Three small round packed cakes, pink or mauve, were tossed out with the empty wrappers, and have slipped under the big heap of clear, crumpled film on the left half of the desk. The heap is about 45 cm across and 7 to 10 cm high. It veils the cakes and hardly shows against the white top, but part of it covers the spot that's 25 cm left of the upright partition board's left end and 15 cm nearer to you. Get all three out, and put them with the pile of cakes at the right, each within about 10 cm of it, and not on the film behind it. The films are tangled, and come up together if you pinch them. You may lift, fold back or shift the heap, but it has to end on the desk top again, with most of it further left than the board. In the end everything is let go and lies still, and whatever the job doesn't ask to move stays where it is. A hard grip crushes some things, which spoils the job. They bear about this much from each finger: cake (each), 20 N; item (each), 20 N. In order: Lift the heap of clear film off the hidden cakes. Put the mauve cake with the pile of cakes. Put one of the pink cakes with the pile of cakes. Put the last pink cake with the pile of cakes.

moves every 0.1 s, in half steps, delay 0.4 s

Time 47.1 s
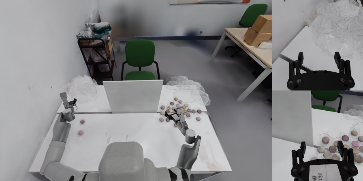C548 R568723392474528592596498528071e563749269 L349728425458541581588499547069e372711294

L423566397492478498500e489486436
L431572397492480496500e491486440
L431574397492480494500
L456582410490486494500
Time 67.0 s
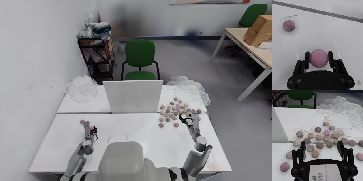C548 R596724383497528596600498504071e563749263 L404764380481555581597500523041e385731254

L635496526502536498500e537534556
L633496528500532498500
L635494528500532500500
L635492528502530500500
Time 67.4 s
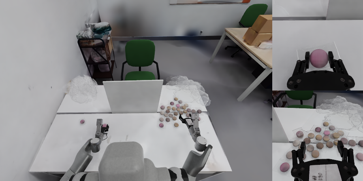C548 R596724383497528596600498504071e563749263 L432764385504555584600500495041e386734264

L637494528502528500500
L637496528502528500500
L635496526500526498500e569516569
L633496526500524500500e575512567
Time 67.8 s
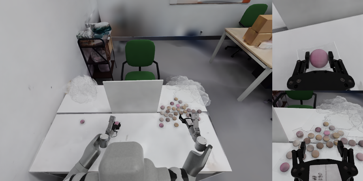C548 R596724383497528596600498504071e563749263 L459763390524555580596500472041e394740277

L637496526500522498500
L637498526500522500500
L635498526500522500500
L635496526502520500500
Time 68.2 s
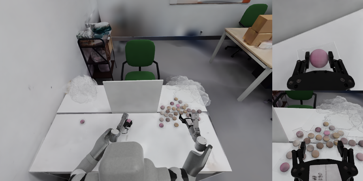C548 R596724383497528596600498504071e563749263 L486764395538555574589500454041e406743291

L633496526502520500500
L635498524500522500500
L613510527500516502500
L595522524498512504500
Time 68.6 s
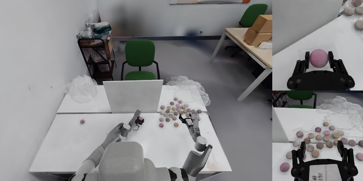C548 R596724383497528596600498504071e563749263 L513764400549555567581500441041e421741305

L559538517498508504500
L533540515498504502500
L512544509
L510536508498500504500
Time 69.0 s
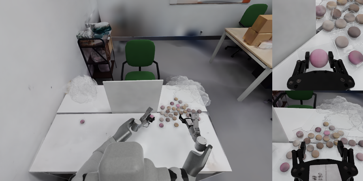C548 R596724383497528596600498504071e563749263 L538766405557556560572500431041e437734317

L508520504498500504514e507486512
L508504500500502500514e499490512
L500496502504502500509
hold
